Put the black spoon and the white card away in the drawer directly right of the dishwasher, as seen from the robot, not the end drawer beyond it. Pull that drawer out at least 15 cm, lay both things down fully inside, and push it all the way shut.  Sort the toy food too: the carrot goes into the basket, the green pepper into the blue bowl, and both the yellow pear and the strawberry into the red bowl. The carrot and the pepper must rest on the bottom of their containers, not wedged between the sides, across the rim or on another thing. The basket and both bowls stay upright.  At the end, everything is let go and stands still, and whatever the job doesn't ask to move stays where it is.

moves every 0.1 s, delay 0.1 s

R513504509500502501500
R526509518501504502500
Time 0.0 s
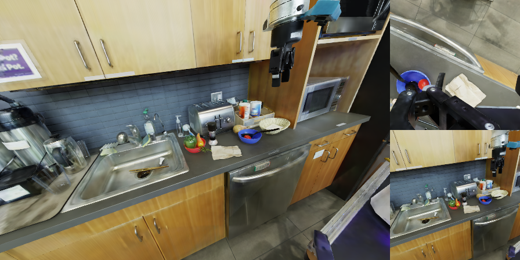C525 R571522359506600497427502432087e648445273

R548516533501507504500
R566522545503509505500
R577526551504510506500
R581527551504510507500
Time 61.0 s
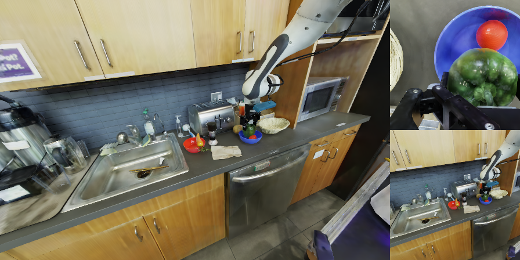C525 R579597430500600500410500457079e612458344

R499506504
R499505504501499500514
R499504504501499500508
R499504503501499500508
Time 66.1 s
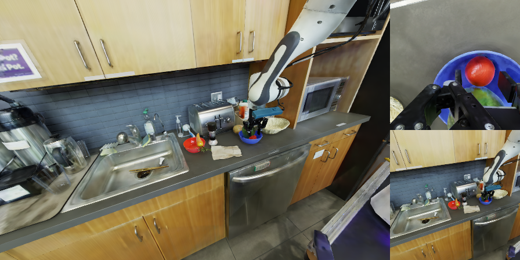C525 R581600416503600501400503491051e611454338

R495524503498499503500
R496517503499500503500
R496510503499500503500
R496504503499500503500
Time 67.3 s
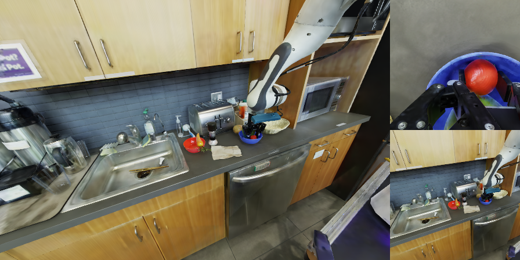C525 R580607417500600501400500490043e609457343

R500499498499500500460
R501499498
R501499498
R500499498
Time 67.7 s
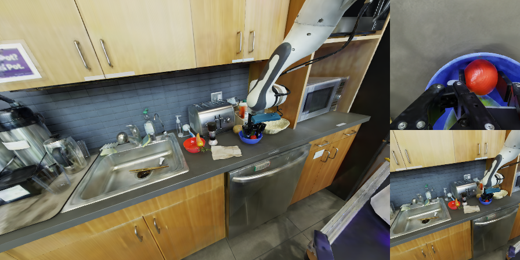C525 R580607417500600500400500490043e610457343

hold
hold
R500484499
R500468499
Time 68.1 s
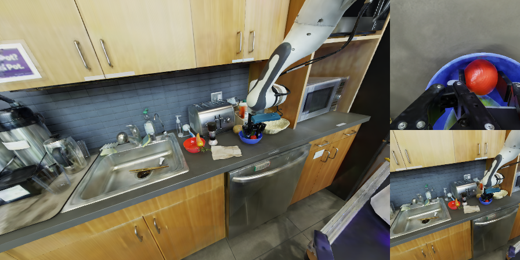C525 R580607417500600500400500490043e610457342

R497449498
R494433497
R476434489501506499490
R460441482502513499490
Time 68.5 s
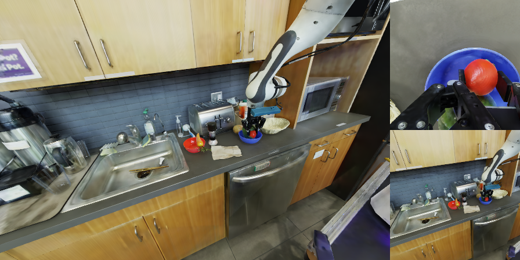C525 R578596417499600498400499491043e612453337

R440455474502520498490
R427467469502523497490
R419479473501524497490
R416486479501524497490
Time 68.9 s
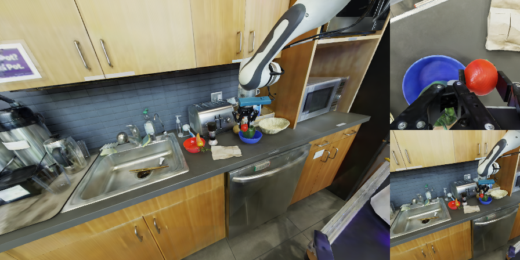C525 R559582410497600498400497508043e612449329

R414494490502523497490
R413502499502522496490
R411511507502524496490
R409518513502525496490
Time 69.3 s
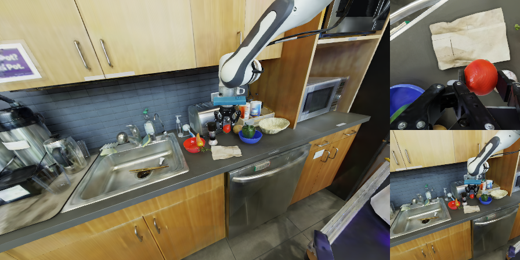C525 R532577403497600498404497529043e604452328

R408523518502526496490
R406526521502525496490
R408527522502523496490
R410527523502522497490
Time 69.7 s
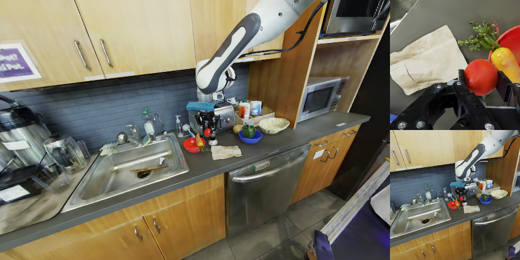C525 R506581404498600498414499550043e589463334

R426524522502518497490
R441521520503514498490
R463515516503510498490
R478509512503507498490
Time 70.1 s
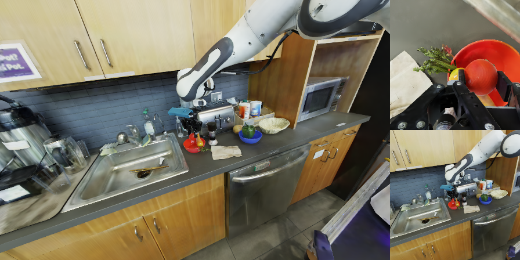C525 R486586407499600497422501563043e577479339

R489505509502505498490
R493501506502504498490
R496501504502503499490
R496502502503503499490
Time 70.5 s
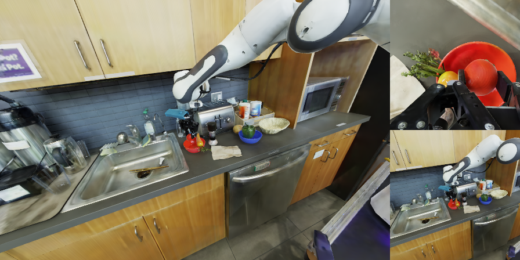C525 R483588409499600498424501565043e574485340

R498503501502502499490
R498503500
R499502500
hold
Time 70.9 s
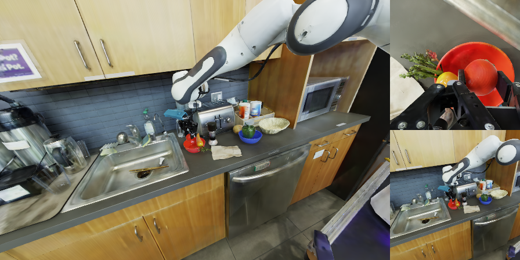C525 R482588410500600499425501566043e573486340

hold
hold
hold
hold
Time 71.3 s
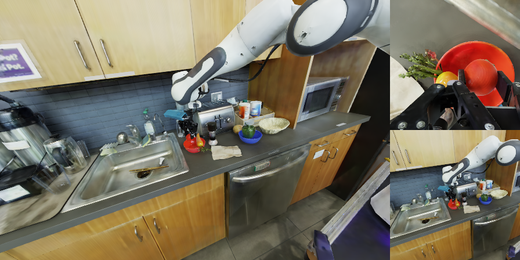C525 R482588410500600500425501567043e573486340

hold
R500512500
R500525500
R500534500
R500539500
R500536500
R499530500
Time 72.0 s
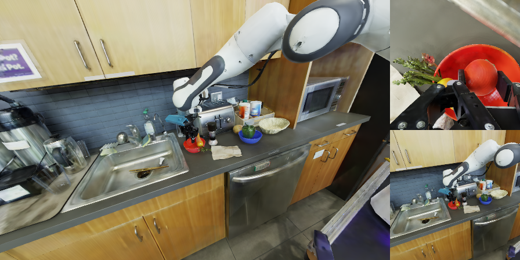C525 R483597410501600499425501567043e571489341

R499524501
R498520501
R498513501
R497508501
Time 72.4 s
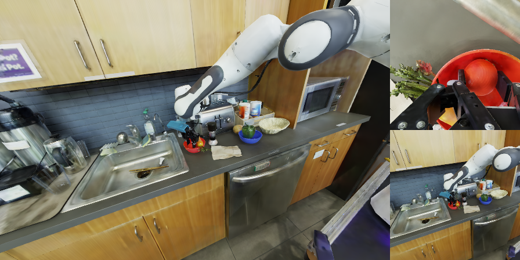C525 R483604410501600500426501567043e570493341

R497503501500500501514
R497499501500500501512
R497499501500500501512
R498500501500500501507
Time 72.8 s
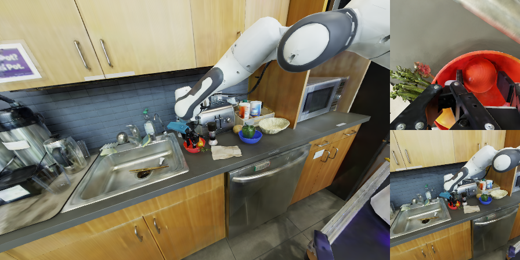C525 R483605410501600500426501567052e570494341

hold
hold
hold
hold
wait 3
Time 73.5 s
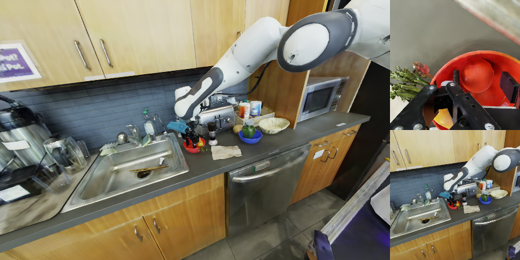C525 R483605410501600500426501567055e570494341

hold
R499484499
R499467499
R501454500500498500488
R506446499499496499488
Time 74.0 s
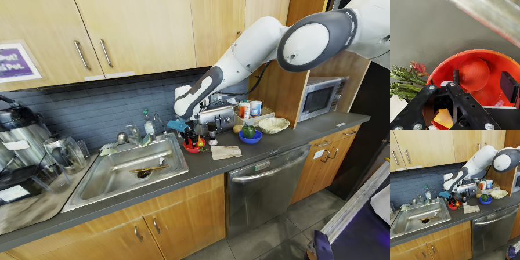C525 R481603411499600501426499567054e570493342

R513451499497485495490
R518460501495473492500
R521471505495465491500
R522479510496462490500
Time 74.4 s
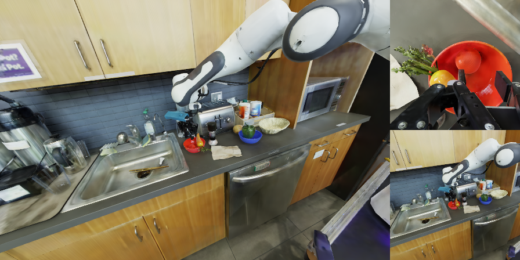C525 R482589411501600498417502556043e572489341

R521485512497462489500
R518490512498462489500
R516493513499461489500
R515495513500460489500
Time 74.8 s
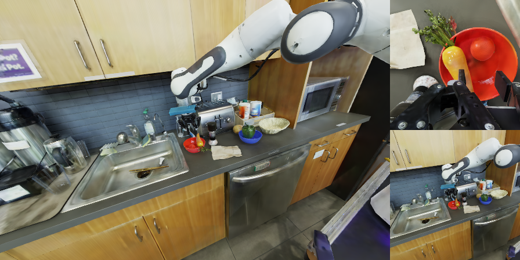C525 R488584414510599496403510522043e573490344

R513496512501466490500
R511495511501473491500
R509496508501482493500
R508496506501489494500
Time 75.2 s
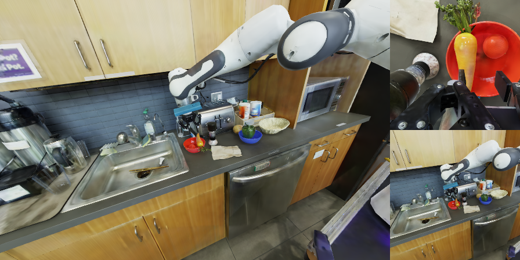C525 R490584416517599500402516491043e572494344

R507497504501494495500
R506497503501496496500
R506497503502497496500
R506496503502497496500
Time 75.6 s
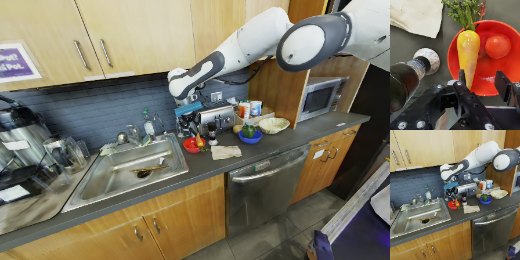C525 R490584417518598500403518486043e572495345

R505497502501498497500
R503498501
hold
hold
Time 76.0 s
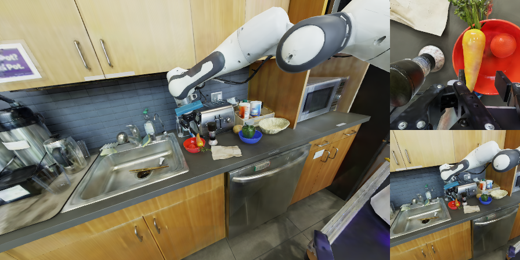C525 R492583417520598502403520484043e572495345

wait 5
R503512499
R506524499
R508533499
R508536500
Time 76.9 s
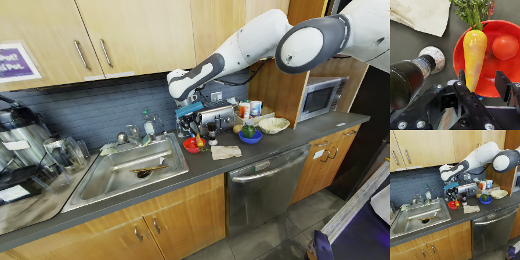C525 R492586417521598501404521483043e572496345

R508533501
R508527502
R508522503
R508520503
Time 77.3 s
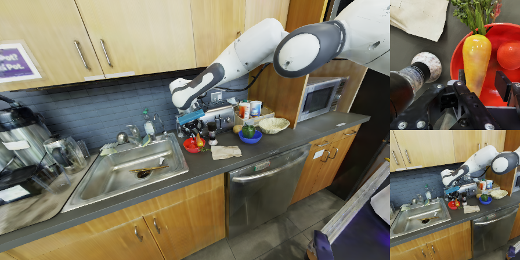C525 R494595417522598501404522483043e571498345

R507519503
R507519503
R506514503
R505509503
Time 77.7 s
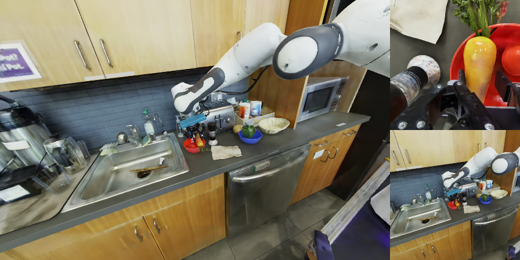C525 R495601417522598501404521483043e571499346

R504505503
R503502502
R503501502502501501460
R504499502502501500460
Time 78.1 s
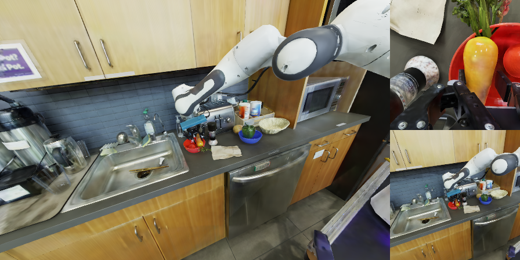C525 R495602417521598501404521483042e571500346

R504497500501501500460
R503495499501501500468
R503495498500501500471
R503496498500502500471
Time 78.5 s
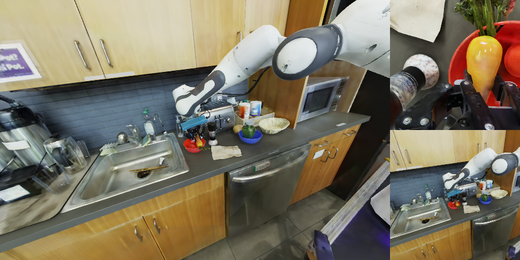C525 R495603418521598502404521483030e571499346

R503496498500502500471
R503496498
R502496498
R501496498
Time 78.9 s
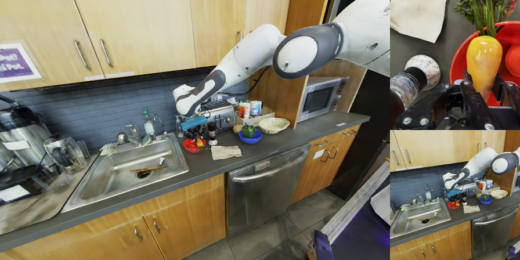C525 R496603418521598502404521483030e572498346

R500498499
hold
hold
hold
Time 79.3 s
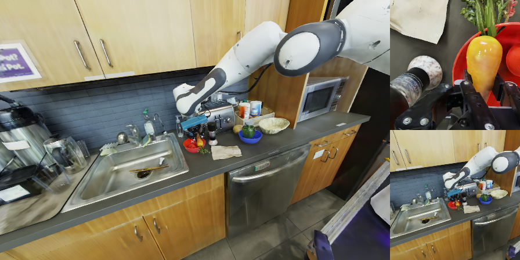C525 R496602418521598502403521484030e572497346

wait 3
R499485500
R499469500
R501449493
R504434485499502500490
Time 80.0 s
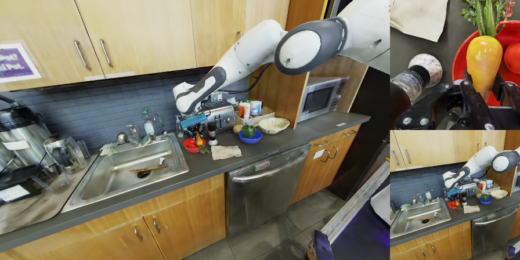C525 R496599418520598503403520485030e573495345

R513433469498505499490
R520438454498508500490
R540447457497515501490
R559453464497521502490
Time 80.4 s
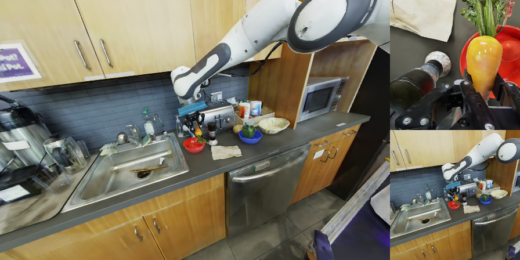C525 R497580414519598503402519490030e577482342

R578457484498525504490
R590460498499528506490
R596462506499529507490
R595463508499529508490
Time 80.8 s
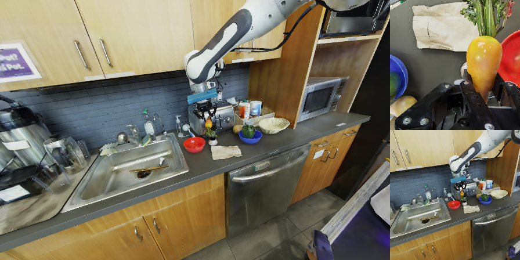C525 R517568412517599498402517514030e589464335

R592469509499528508490
R589475510500527508490
R586487514500526508490
R584497517501525508490
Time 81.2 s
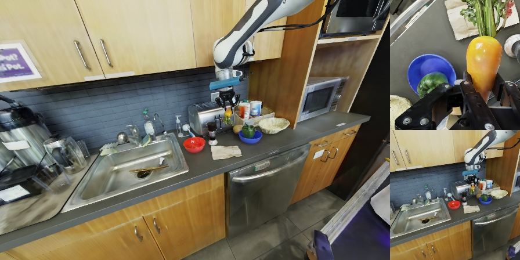C525 R546559418510599494410511542030e606452331

R581508522501523507490
R579515525501521506490
R576521528501517505490
R573525532501513505490
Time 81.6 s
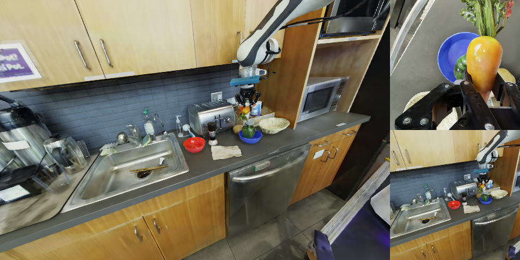C525 R574562425503600493423507563030e616448329

R571529535502510504490
R570532538502508504490
R568538542502507503490
R567543544502507503490
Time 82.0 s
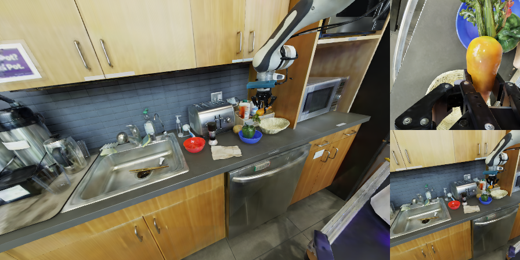C525 R599571432499600494433504574030e620449333

R564545545502506502490
R561545547501505502490
R546537543501502501490
R533529540501501501490
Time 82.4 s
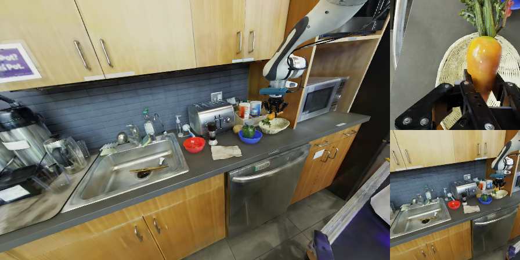C525 R621583440496600495440502580030e622453342

R515517532
R502508526501497501490
R495502522502496501490
R493499519502496502490
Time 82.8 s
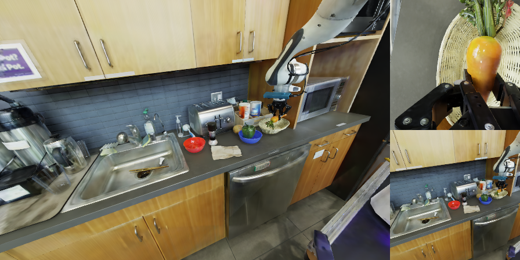C525 R629589444497600495443502582030e623458348

R493499517501497502490
R493500516501497502490
R494500514501497501490
R496501509
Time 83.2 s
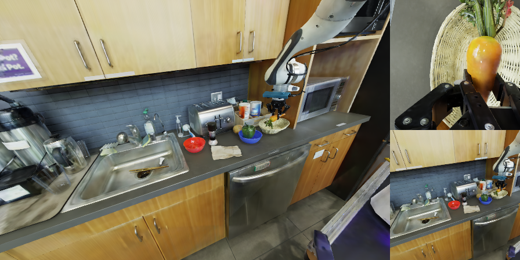C525 R628589447496600497441500581030e622459349

R498501505
hold
hold
R501498498
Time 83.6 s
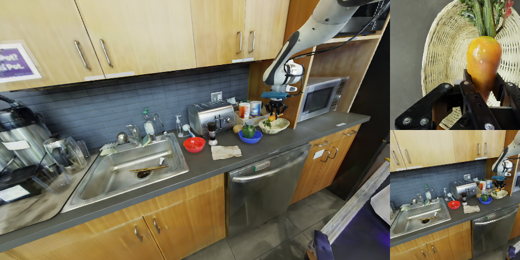C525 R627590449496600497440500580030e622460351

R500498497
R500498497
R499499497
R499498498
R499498498
R500498498
R500498498
R499512499
R499526499499500501490
R499536500
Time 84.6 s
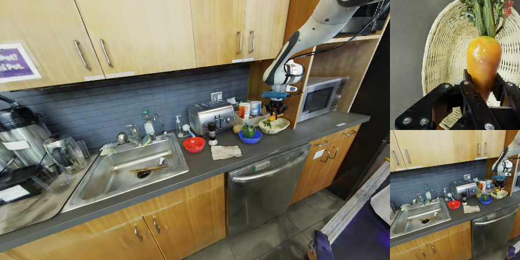C525 R627590449495600496440500580030e622461351

R501543502
R503542505
R503538507
R502532509
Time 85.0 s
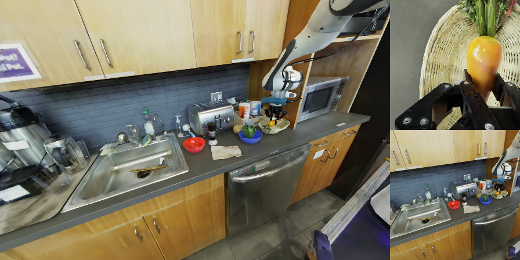C525 R626599447494600494440501580030e622464355

R502528510
R502520510
R502514510
R502509510502500500518
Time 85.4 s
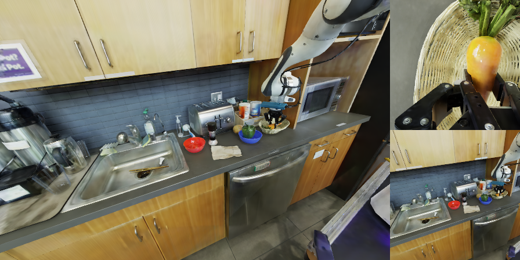C525 R626606447494600494440501580030e621467358

R502505510502500500518
R503505509502500500518
R503505507501500499513
R502506505
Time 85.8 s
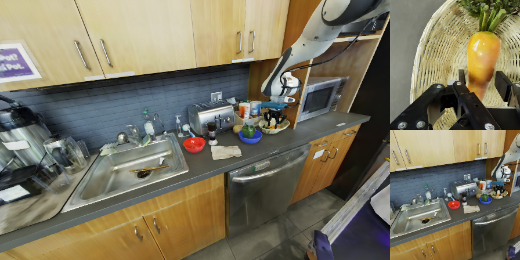C525 R626606448493600494440500580046e621468358

R501506505
R501506504
R501506504
R501505503
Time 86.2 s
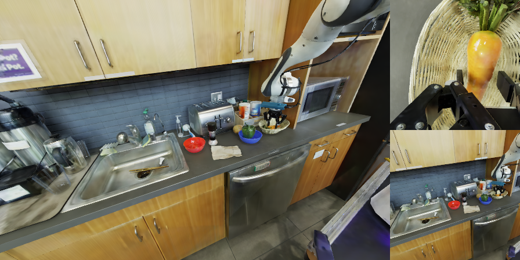C525 R626606449493600494440500580048e621468359

R501504503
R500502502
hold
hold
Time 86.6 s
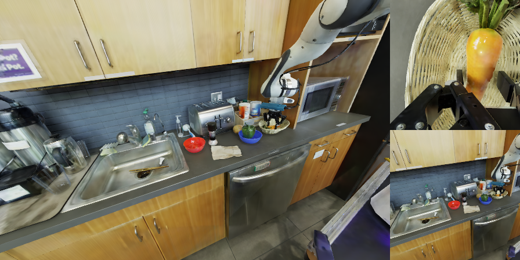C525 R627608449494600495440501580048e621469359

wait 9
R501499499
R502483500
R503467500
R501453498500499500539
R497444494499498499539
R491450487499487496536
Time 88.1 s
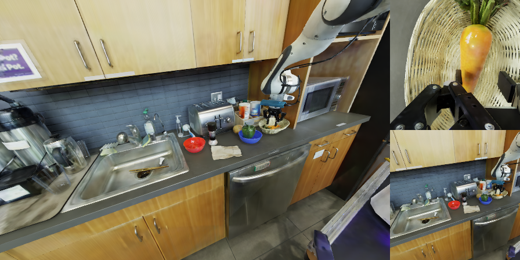C525 R626601452494600497440499580055e621467357

R485459481498477493528
R477471473498467491520
R471478469498461490511
R469481468498457489500
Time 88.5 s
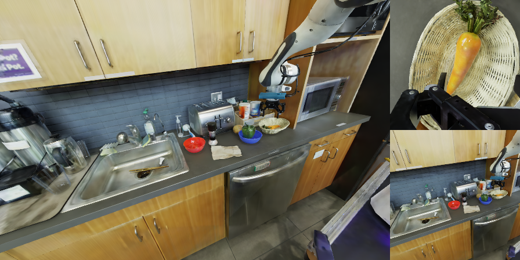C525 R621589450501600497424502565086e620460350

R468481468498456489500
R465482472499455489500
R462484475499455489500
R459489481499457490500
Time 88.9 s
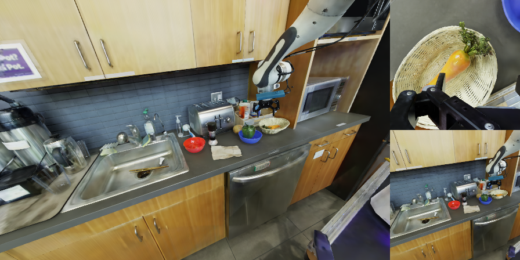C525 R609584443513599499405513528087e616456344

R457493487500459490500
R462497493502461492500
R467500497504462493500
R468502500506461493500
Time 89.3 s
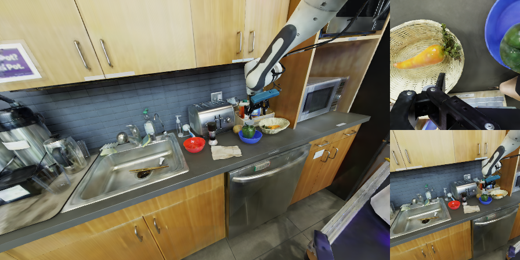C525 R594583440521597507403522489087e612455340

R467503502507458493500
R462504503508456493500
R458506504508455494500
R457508506507457494500
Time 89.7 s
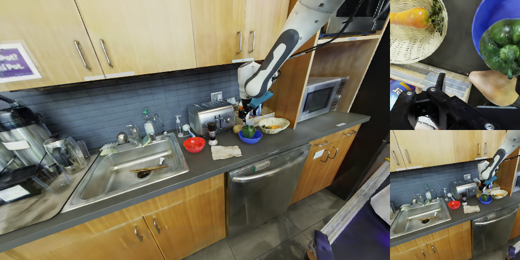C525 R581584442521595524417530454087e609455339

R457511509507459493500
R466512510506466494500
R474512510504473495500
R487509509502483496500
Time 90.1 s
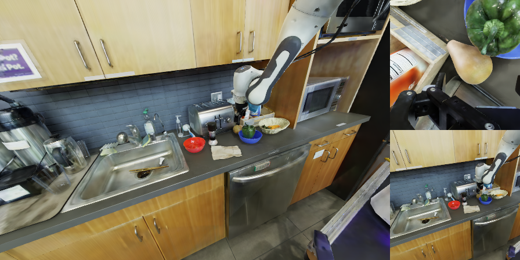C525 R568586443513592538440537429087e606456339

R495505509502490497500
R499502509501494497500
R501500508501496497500
R501500508501497498500
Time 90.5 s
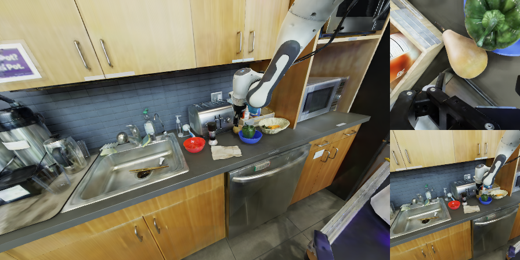C525 R565587443510591539448539424087e605457340

R502501508501497498500
R502502507501498498500
R503502506
R502502504
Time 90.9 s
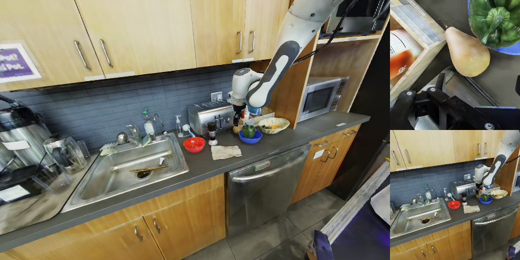C525 R565587444511591540450540423087e605458340

R501501502
hold
hold
hold
